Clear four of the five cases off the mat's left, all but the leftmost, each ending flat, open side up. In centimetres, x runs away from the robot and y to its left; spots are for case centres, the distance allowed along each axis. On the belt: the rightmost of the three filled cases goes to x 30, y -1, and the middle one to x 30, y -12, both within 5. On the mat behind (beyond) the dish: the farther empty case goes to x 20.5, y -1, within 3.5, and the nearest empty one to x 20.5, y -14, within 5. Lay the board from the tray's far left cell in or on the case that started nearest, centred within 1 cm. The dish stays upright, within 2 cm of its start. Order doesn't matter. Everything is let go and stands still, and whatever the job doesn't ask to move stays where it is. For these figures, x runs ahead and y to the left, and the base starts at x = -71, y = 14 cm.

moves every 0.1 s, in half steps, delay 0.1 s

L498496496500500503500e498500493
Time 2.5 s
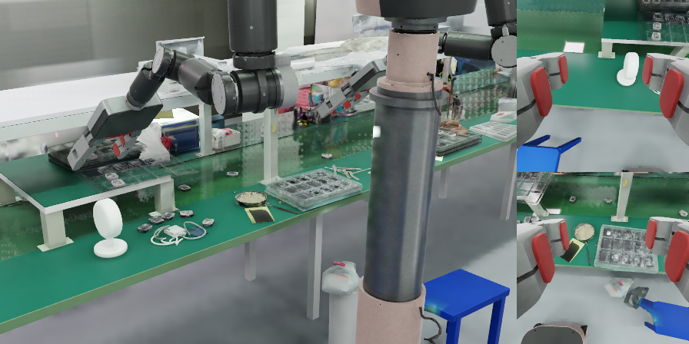C520 R561621731448566554573501569103e658560633 L397622609449567554574503567103e487558504 E500554

R501504499 L488480481499498510500e497502473
R501504499 L489462471498500517500e496502451
L504446471503504521500e493500430
R501504501 L531436480507508522500e494496414
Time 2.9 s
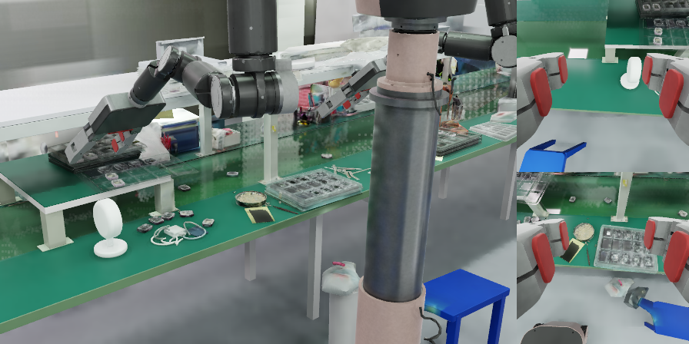C520 R561621731448566554573501568105e658560633 L397614605443561555574509567106e486557495 E500554

L566432492510514519500e492488407
L595434502512518514500e489480410
L622436508516520506500e491476414
L632444508518520498500e490472424
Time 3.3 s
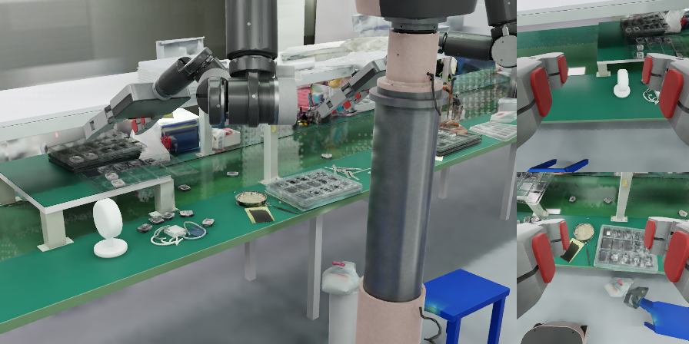C520 R561621731448566554573501568105e658560633 L417599606445549568580510559106e484554478 E500554

L621456503517516493500e490474440
L594464501511512494500e492478458
L555478498507508495500e496486475
L515490498e498494487
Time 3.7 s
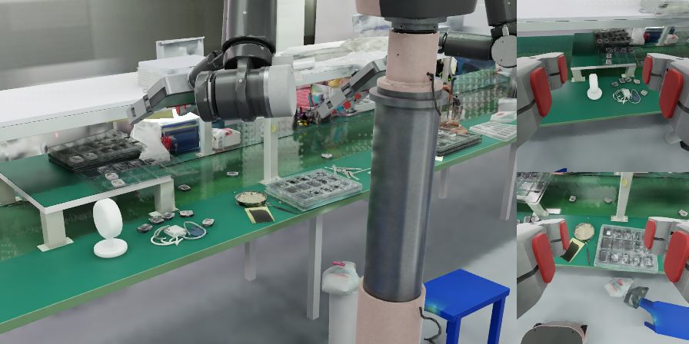C520 R561622731448566554573501569105e658560633 L439592607455545578586499550106e483550467 E500554

L499496499
L493494499
L493496499
L493496499
L494496500
L497498500
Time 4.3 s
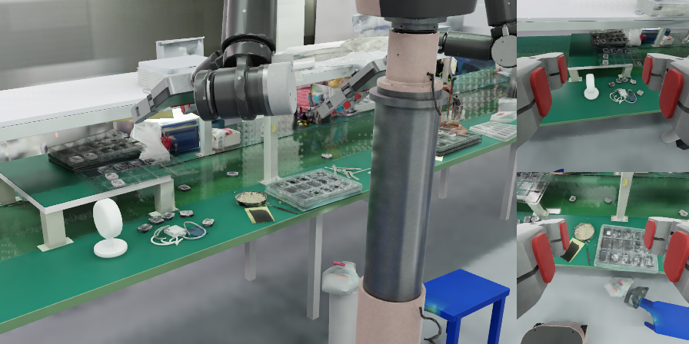C520 R561622731448566554573501569105e658560634 L439592607455544578586499550106e483550466 E500554

hold
hold
R501492487486506509500
R503484476473512516500
R505468464455520527500e532490545
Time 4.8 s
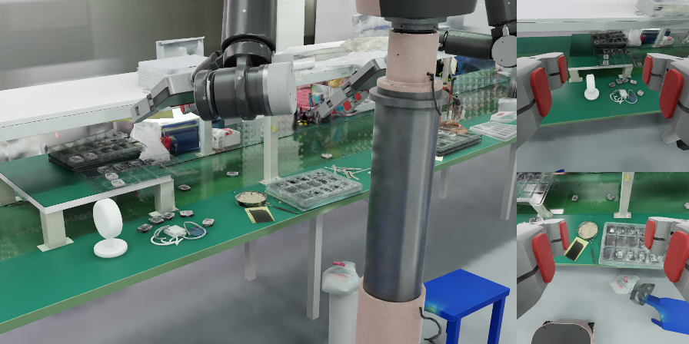C520 R561621728447569549575513564105e660559636 L439592607455544578586499550106e483550466 E500554

R506458452441526536500e541488547
R511454443430532536500
R511444434419538540500
R512440436415540531500
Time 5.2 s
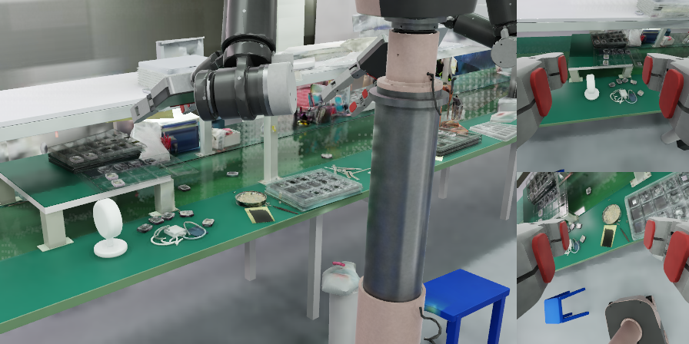C520 R563611714435572524576561523105e663557645 L439592607455544578586499550106e483550466 E500554

R511438431409542526500
R515442438410542513500
R511440434405538507500
R507440439408534498500
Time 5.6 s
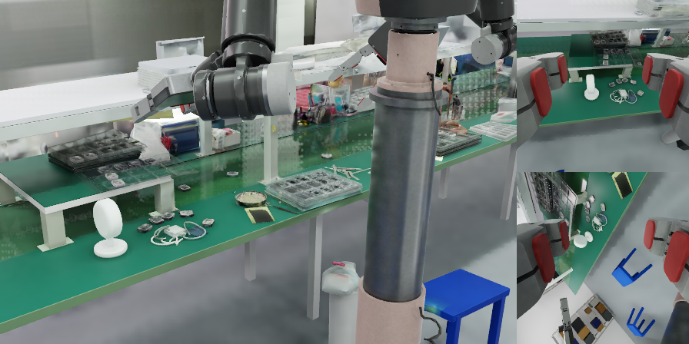C520 R566599697430571493564560452105e661553656 L439592607455544578586499550106e483550466 E500554

R510444441410530492500e460466572
R506454452424522491500e466470556
R503464460436518491500
R503472473454514491500
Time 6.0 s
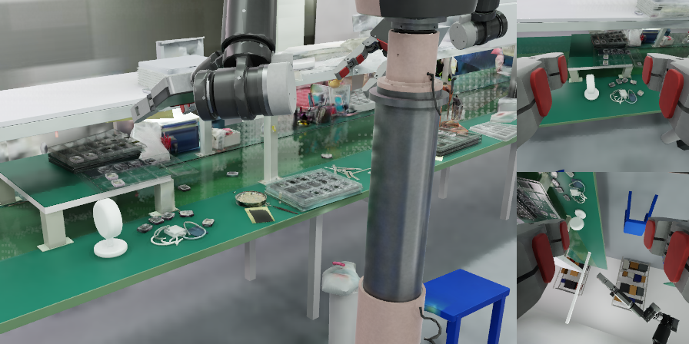C520 R568589685431563465554514417105e655547668 L439592607455544578586500550106e483550466 E500554

R502480480467510495500
R501492490484504499500
hold
hold
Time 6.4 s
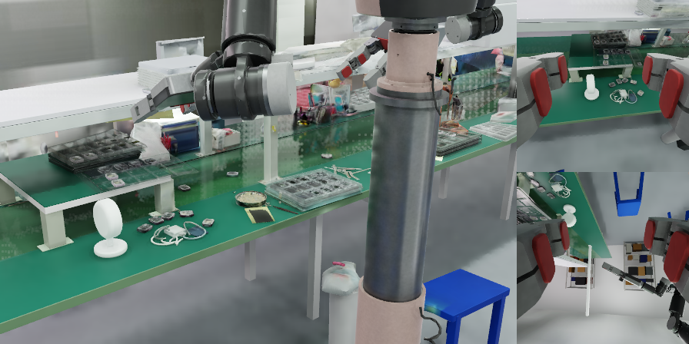C520 R568587683431559459551501414105e654545671 L439592607455544578586500550106e483550467 E500554

hold
B504497498
B508493497
B511490497
B514488498
B514488497
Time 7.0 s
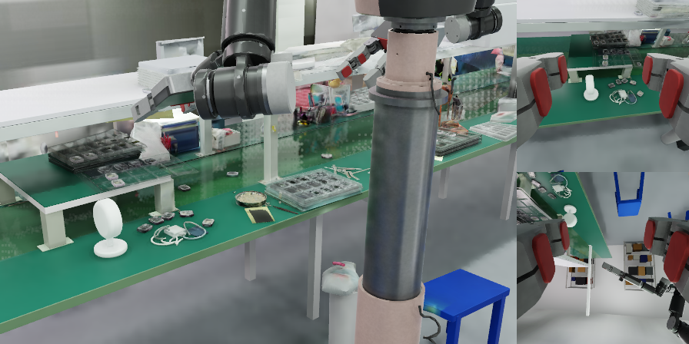C520 R568587686430559459551501414105e654545673 L439592610455544578587500550106e483550469 E500554

B515488497
B515488497
B515488497
B515488497
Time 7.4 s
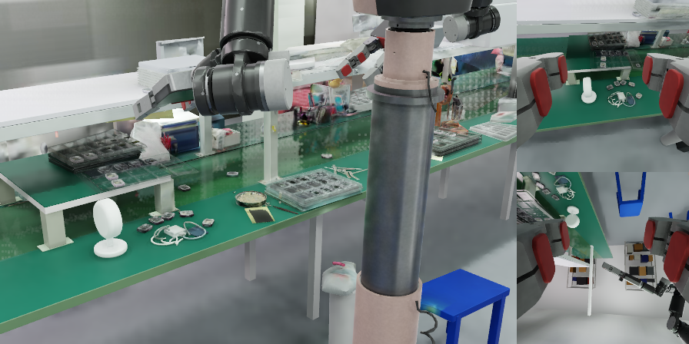C520 R569587691430559460550501414105e654545678 L439592616456544578587500550106e482550475 E500554

B515487497
B514487497
B514487497
B514488497
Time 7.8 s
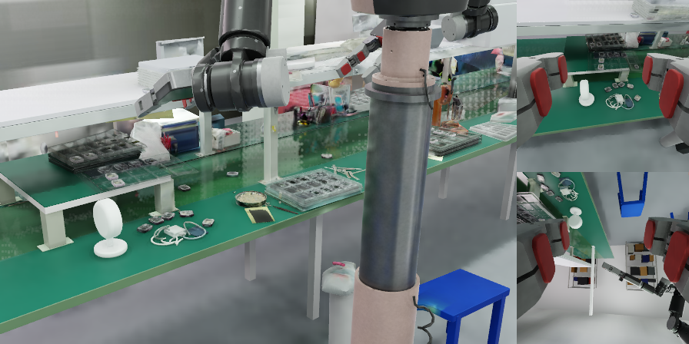C520 R569587696430559460550501413105e655545682 L439592621456544578587500549106e481550480 E500554

B515488497
B515488497
B515488497
B515487497
